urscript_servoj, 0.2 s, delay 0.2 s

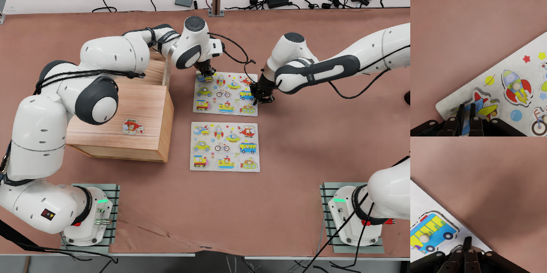R joints -14 43 46 -118 -20 142 87, 446 -173 20, -23 22 -95, -72 -70 1, 0. L joints -28 51 -13 -81 14 137 -8, 595 60 34, 9 -8 -99, -61 -79 1, 12. Camera -52 39 1041, 31 2 -95, 0 -100 -2
servoj([-0.2411, 0.7501, 0.7964, -2.0545, -0.3511, 2.4795, 1.5186]) # right
rq_move(255) # right
servoj([-0.4809, 0.8949, -0.2202, -1.4109, 0.2462, 2.3927, -0.1387]) # left
rq_move(221) # left

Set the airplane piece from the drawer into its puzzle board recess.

servoj([-0.2331, 0.7775, 0.7856, -2.0498, -0.3567, 2.5037, 1.5161]) # right
servoj([-0.4909, 0.9120, -0.2114, -1.4015, 0.2540, 2.4019, -0.1526]) # left
rq_move(254) # left
